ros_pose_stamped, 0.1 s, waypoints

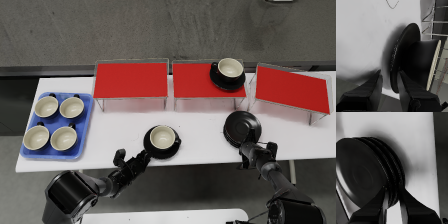R 322 -356 58, 53 -11 -84, -83 17 -54, 16. L 290 40 27, 64 -54 -54, 42 -35 84, 22. Camera 1 0 936, 48 -5 -88, -4 -100 3
right_pose: {position: {x: 0.3223, y: -0.3564, z: 0.0579}, orientation: {x: -0.607, y: 0.743, z: -0.218, w: 0.178}}
right_gripper: {position: 0.0157}
left_pose: {position: {x: 0.2900, y: 0.0402, z: 0.0270}, orientation: {x: 0.795, y: 0.372, z: 0.200, w: 0.435}}
left_gripper: {position: 0.0220}

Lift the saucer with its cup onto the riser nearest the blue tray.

right_pose: {position: {x: 0.3222, y: -0.3564, z: 0.0578}, orientation: {x: -0.607, y: 0.741, z: -0.222, w: 0.182}}
right_gripper: {position: 0.0163}
left_pose: {position: {x: 0.3013, y: 0.0307, z: 0.0267}, orientation: {x: 0.795, y: 0.365, z: 0.203, w: 0.441}}
left_gripper: {position: 0.0217}
